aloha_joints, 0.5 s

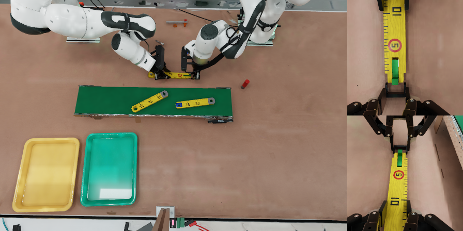R joints -1 55 60 -137 38 205 -95, 284 -8 16, 1 64 -77, 100 -1 0, 34. L joints -44 17 -8 -143 -1 163 41, 287 140 15, -1 -7 -100, -100 2 1, 34. Camera 865 19 1036, -32 1 -95, -1 100 1
[-0.768, 0.305, -0.133, -2.493, -0.019, 2.853, 0.713, 0.38, -0.018, 0.959, 1.054, -2.386, 0.658, 3.573, -1.663, 0.39]

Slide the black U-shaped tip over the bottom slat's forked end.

[-0.782, 0.310, -0.131, -2.477, -0.015, 2.843, 0.697, 0.00, -0.012, 0.981, 1.040, -2.373, 0.647, 3.578, -1.668, 0.00]
